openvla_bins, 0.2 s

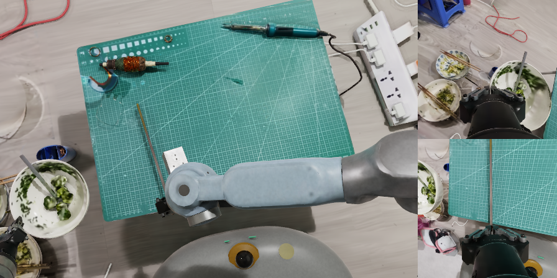R -85 156 1103, -20 24 95, 92 -29 27, 6. L -443 188 1124, -14 -37 92, 74 -65 -15, 5. Camera 1149, 0 -7 -100

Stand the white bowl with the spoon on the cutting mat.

142 121 129 133 138 131 0 130 125 108 128 128 128 0
